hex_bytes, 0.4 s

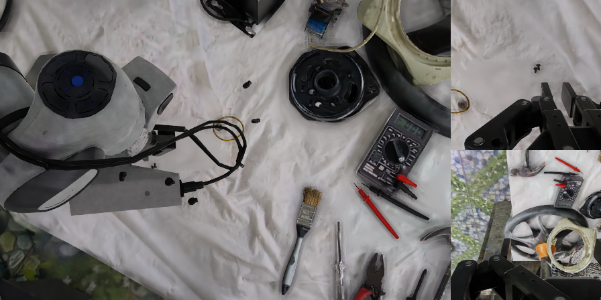R 299 500 -47, 20 90 40, -89 0 45, 88. L -133 828 163, 2 100 0, -100 2 -9, 18. Camera 886, 0 98 20, 100 0 0

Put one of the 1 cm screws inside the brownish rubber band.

80080080080080080000081E7E68057F27F77E0CC4
